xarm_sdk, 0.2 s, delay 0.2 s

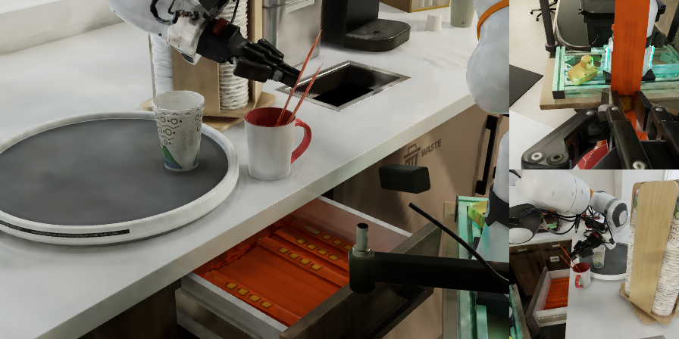R 386 -126 185, -93 8 -37, 9 100 1, 20. Camera 177 1014 613, 21 -86 -46, -97 -23 0
arm.set_servo_cartesian([385.8, -125.9, 184.8, 179.1, -68.4, 175.7])
arm.set_gripper_position(192)

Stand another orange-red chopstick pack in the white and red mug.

arm.set_servo_cartesian([398.6, -125.6, 144.9, 179.9, -68.1, 175.8])
arm.set_gripper_position(335)
